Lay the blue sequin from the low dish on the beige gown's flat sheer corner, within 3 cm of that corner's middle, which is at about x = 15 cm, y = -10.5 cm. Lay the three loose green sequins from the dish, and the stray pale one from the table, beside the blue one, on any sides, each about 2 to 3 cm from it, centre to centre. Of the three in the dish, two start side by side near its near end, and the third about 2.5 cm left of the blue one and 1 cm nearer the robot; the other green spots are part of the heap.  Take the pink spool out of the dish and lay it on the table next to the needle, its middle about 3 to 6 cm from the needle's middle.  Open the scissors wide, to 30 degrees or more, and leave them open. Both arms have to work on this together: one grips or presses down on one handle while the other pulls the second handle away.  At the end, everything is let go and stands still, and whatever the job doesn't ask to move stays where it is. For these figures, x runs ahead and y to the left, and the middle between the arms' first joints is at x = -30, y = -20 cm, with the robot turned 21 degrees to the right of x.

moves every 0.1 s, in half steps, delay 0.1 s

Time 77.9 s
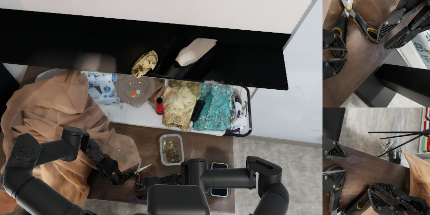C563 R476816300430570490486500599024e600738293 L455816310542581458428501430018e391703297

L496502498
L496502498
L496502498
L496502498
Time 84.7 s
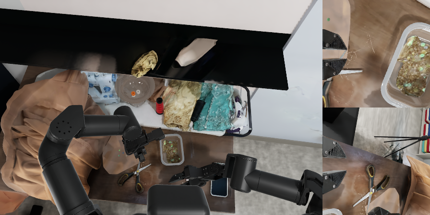C563 R514792305430571490487501599024e629716271 L479809339505600499545497411018e421694320

R506492504 L509506513502492504500
R504492502e505504488 L509506513502494502500
R504492502e505504488 L509506511502496502500
R502492502 L507506511
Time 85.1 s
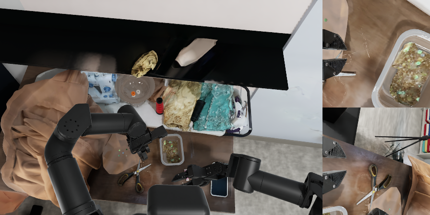C563 R517792305431571490487501599024e630715268 L481811341502600499550498413018e425695322

R502492500 L507506511502496502500
R502492502 L507506511502494502500
R500494502 L507506511
R496494502 L504504506
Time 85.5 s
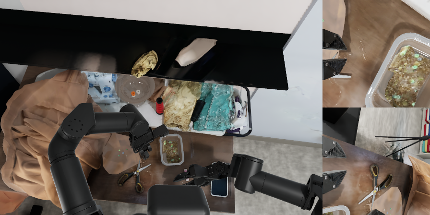C563 R519792305431571490487501599024e631715267 L482812343501600500552499415018e427696323

R494494500
R494494500
R494494500
R496494500
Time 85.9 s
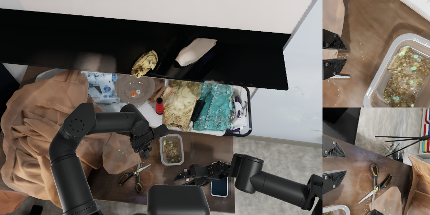C563 R519791306430571490487501599024e631715266 L482812343501600500552499415018e428696323

R498496500
hold
hold
hold
L504504500500500500487
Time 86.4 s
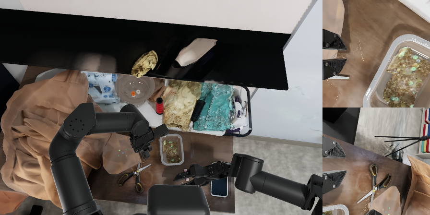C563 R518791306430571490487500599024e631715266 L482812343500600500553500415018e428696323

L506510500500500500487
L506514502500500502491
L504514502
L506514504
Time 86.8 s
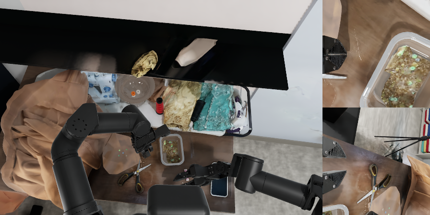C563 R518791306430571490486500599024e631715266 L484814343500600500552500415002e430697324

L502510502
L502512500
L500514500
L500514500
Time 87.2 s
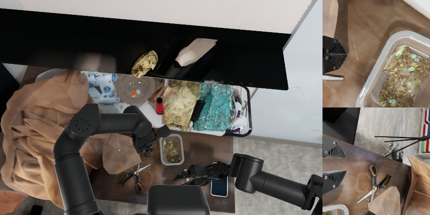C563 R518791306430571490486500599024e631715266 L484816344500600500552501415002e431699324

L500510500
L502508498
L502508496
L502506496
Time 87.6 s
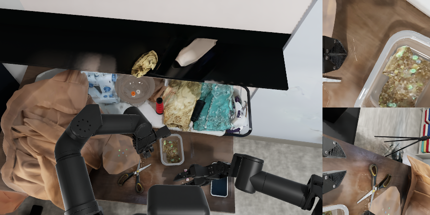C563 R518791306430571490486500599024e631715266 L484818344499600501553501415002e432700324

L500504498
L500504498
L500504498
hold
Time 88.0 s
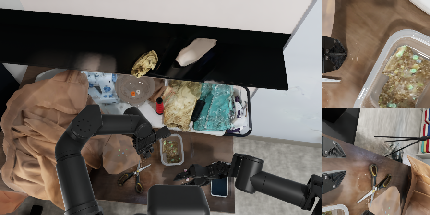C563 R518791306430571490486500599024e631715266 L484819344499600501553501415002e432700324

L500500500
hold
L500498500
L500496498
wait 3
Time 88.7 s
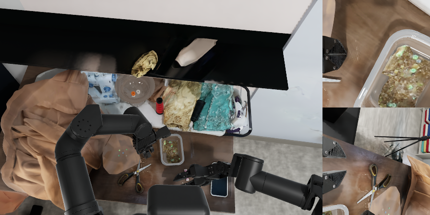C563 R518791306430571490486500599024e631715266 L484819344499600501552501415002e432700324

hold
hold
hold
hold
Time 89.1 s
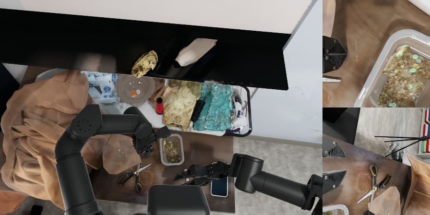C563 R518791306430571490486500599024e631715266 L484818344499600501552501415002e432700324

hold
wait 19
L508500501502510500500
L516504501502520500500
L524506498500528500500
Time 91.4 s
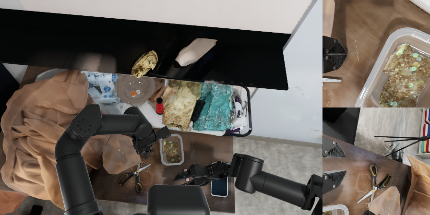C563 R518791306430571490486500599024e631715266 L484819344499600501549501413002e432700324

L530506496500532500500
L534500494500532500500
L535498490500532498500
L523498490500520498500
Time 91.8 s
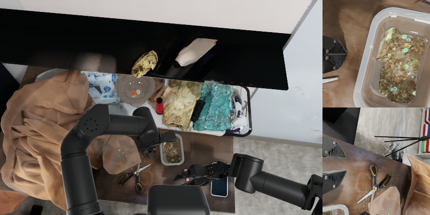C563 R518791306430571490486500599024e631715266 L489819344499600501529501404002e438699325

L517502493500516500500
L514508495500518500500
L517510493500520500500
L515506493500514500500
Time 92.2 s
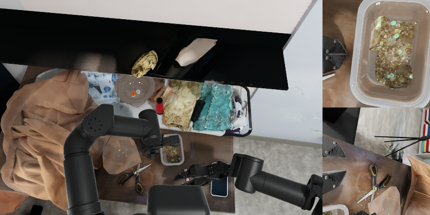C563 R518791306430571490486500599024e631715266 L492819343499600501516501401002e440698326

L519502491500514500500
L521498487498518498500e504508500
L519496487498516498500e500510500
L511498491498508498500
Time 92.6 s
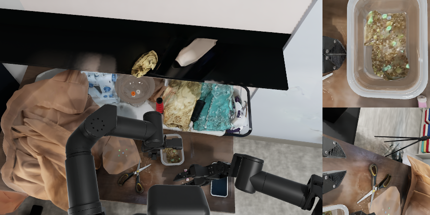C563 R518791306430571490486500599024e631715266 L494818342499600501505501400001e442698326

L504504496
L502508498
L500510500
L500500500
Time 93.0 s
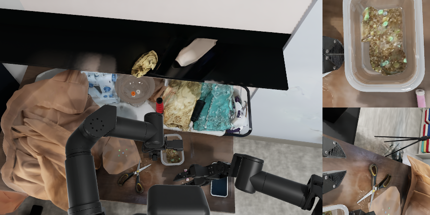C563 R518791306430571490486500599024e631715266 L495819341500600501503501400001e442699326

L500500500
hold
hold
hold
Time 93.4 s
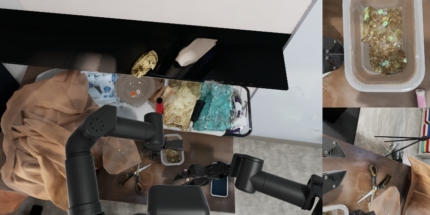C563 R518791306430571490486500599024e631715266 L495819341500600501503501400001e442699326

hold
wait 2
L500474500500500500539
L500446500500500500539
L496420506502500498530
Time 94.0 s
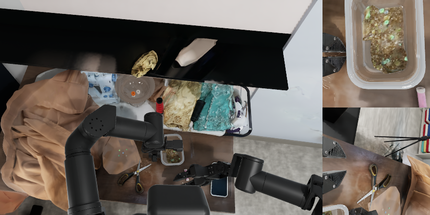C563 R518791306430571490486500599024e631715266 L495816341500600500503500400019e441697326

L488412505500500498512
L478412504
L476412504
L476426502
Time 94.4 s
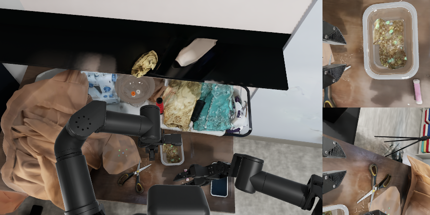C563 R518791306430571490486500599024e631715266 L491800341500600500503500400040e435686324

L482440503
L490466501
L498486502
hold
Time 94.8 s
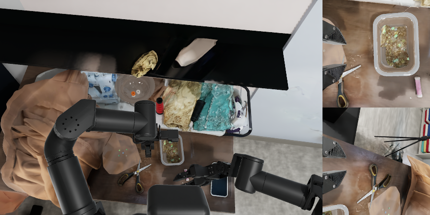C563 R518791306430571490486500599024e631715266 L488790342500600500503500400040e430680321

hold
hold
hold
hold
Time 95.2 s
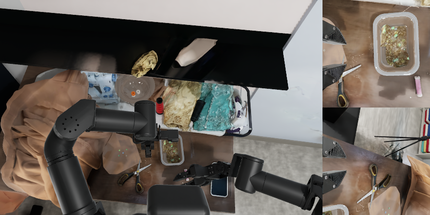C563 R518791306430571490486500599024e631715266 L488790341500600500503500400040e430680321

hold
hold
hold
hold
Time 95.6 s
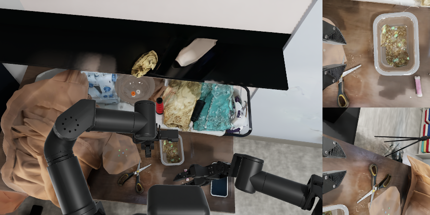C563 R518791306430571490486500599024e631715266 L488790341500600500503500400040e430680321

hold
hold
hold
hold
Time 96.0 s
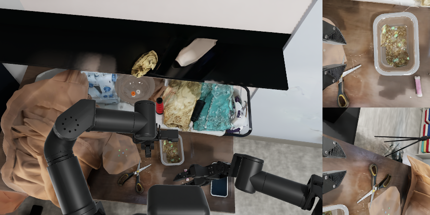C563 R518791306430571490486500599024e631715266 L488790341500600500503500400040e430680321

hold
hold
hold
hold
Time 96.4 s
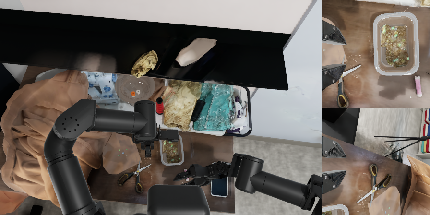C563 R518791306430571490486500599024e631715266 L488790341500600500503500400040e430680321

hold
hold
hold
hold
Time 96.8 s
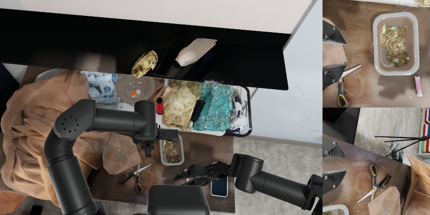C563 R518791306430571490486500599024e631715266 L488790341500600500503500400040e431680321

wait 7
L502520504
L503542510
L505564512
L505574514
L503556508
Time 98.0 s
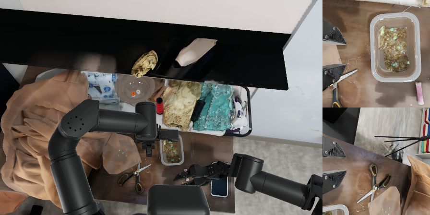C563 R518791306430571490486500599024e631715266 L489798344501600501503501400040e432684323

L502552504
L505554508
L502556504
L500534500
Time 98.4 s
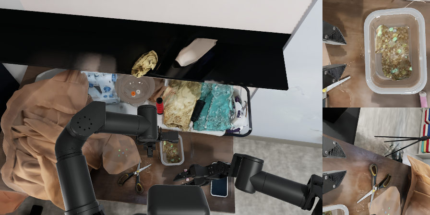C563 R518791306430571490486500599024e631715266 L490808347501600501503501400040e435691324

L500528498
L502528500
L500530498
L500526500
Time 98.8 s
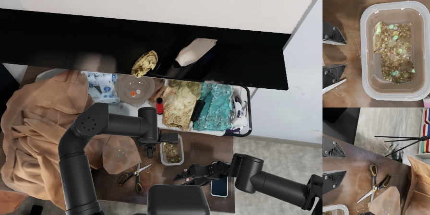C563 R518791306430571490486500599024e631715266 L490814347501600500503500400040e437695325

L502520502
L502518502
L502518502
L500520500
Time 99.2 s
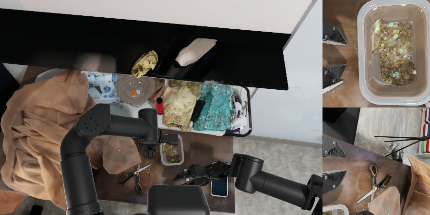C563 R518791306430571490486500599024e631715266 L490817347501600499503499400040e438697325

L500518500
L500512502e498518500
L500506502e498514500
hold
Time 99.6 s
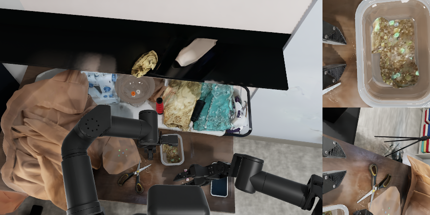C563 R518791306430571490486500599024e631715266 L490819347500600500503500400040e438699326

hold
hold
hold
hold
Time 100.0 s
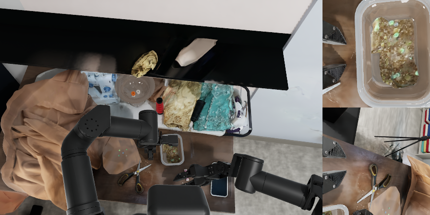C563 R518791306430571490486500599024e631715266 L490819347501600500503500400040e438700325

hold
L502502500
L506504500
L512508499502504500500
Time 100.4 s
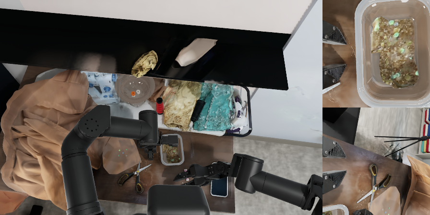C563 R518791306430571490486500599024e631715266 L490819347500600500503500400040e438700326

L516506495502508500500
L519500493500510500500
L525502494500514500500e518506503
L525504488498514500500
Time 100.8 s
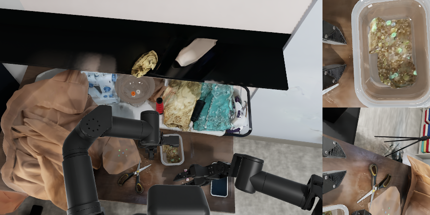C563 R518791306430571490486500599024e631715266 L492819347500600501500501400040e439700326

L517504489498508500500
L513504489
L507500490
L505498490
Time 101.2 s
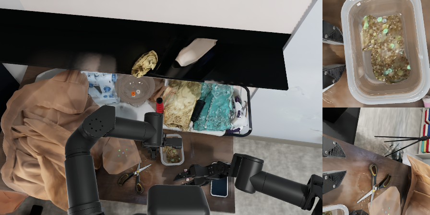C563 R518791306430571490486500599024e631715266 L494819347500600502495502400040e441700326

L505498492
L500500500500500500500
hold
hold
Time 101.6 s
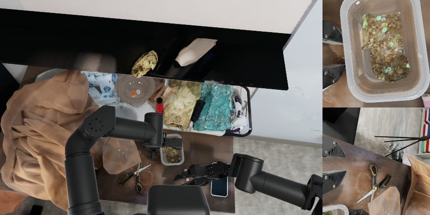C563 R518791306430571490486500599024e631715266 L495819346500600502495502400040e441700326

hold
hold
hold
hold
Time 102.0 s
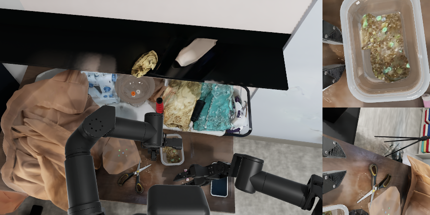C563 R518791306430571490486500599024e631715266 L495819346500600502495502400040e441700326

hold
hold
hold
hold
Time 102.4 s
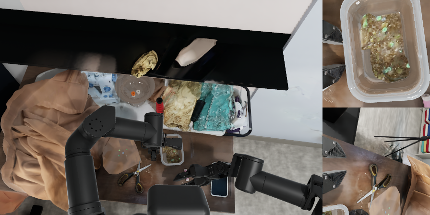C563 R518791306430571490486500599024e631715266 L495819346500600502495502400040e441700326

hold
hold
hold
hold
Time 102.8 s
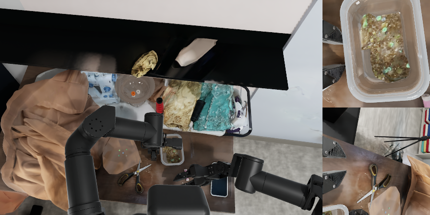C563 R518791306430571490486500599024e631715266 L495819346500600502495502400040e441700326

hold
hold
hold
hold
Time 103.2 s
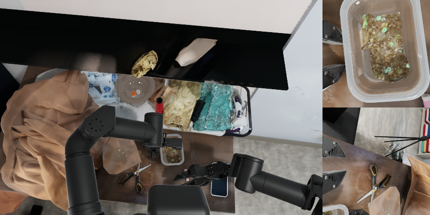C563 R518791306430571490486500599024e631715266 L495819346500600502495502400040e441700326

hold
hold
hold
hold
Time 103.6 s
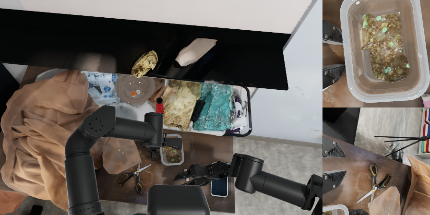C563 R518791306430571490486500599024e631715266 L495819346500600502495502400040e441700326

hold
hold
hold
hold
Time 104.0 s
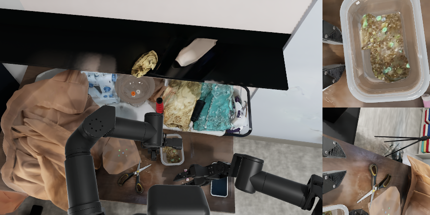C563 R518791306430571490486500599024e631715266 L495819346500600502495502400040e441700326

hold
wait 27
L500472498
L500444498
L496420506
